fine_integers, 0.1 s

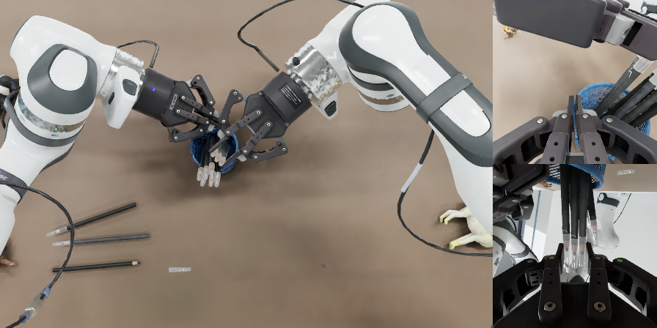R 540 46 176, -63 75 -19, -72 -66 -21, 29. L 604 50 104, -30 -83 -47, -94 34 0, 5. Camera 437 13 883, 12 -1 -99, -1 -100 1
54017,4563,17631,-19091,6547,14257,2895,60387,4978,10416,12391,-17518,7401,481

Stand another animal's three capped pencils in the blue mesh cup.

54246,4874,16650,-19311,6163,14231,3,60289,4975,10223,12429,-17520,7377,0
